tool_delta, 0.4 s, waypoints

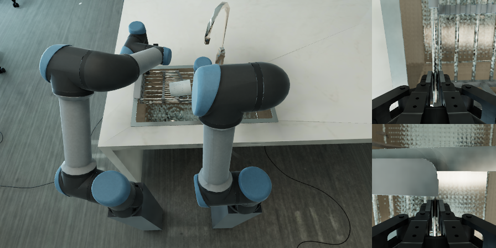R 57 970 696, 0 99 13, 2 13 -99, 7. L -235 958 878, 0 100 1, 1 1 -100, 7. Camera 989, -2 87 49, 100 2 0

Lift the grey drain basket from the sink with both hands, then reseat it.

R499505515499500500493 L500503520499500500494
